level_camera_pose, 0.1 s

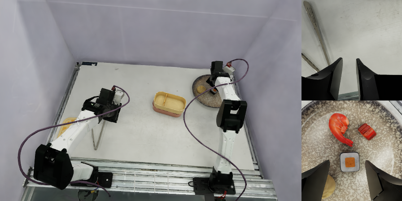R 452 883 685, 53 71 46, 65 1 -76, 63. L -172 829 422, 16 87 48, 95 0 -31, 25. Camera 950, 2 84 54, 100 -3 0
R613721421553571546565501424063 L457707356516587548595500469025

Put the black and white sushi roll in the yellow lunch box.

R613725420549572549571500429063 L457707356516587548595500469026
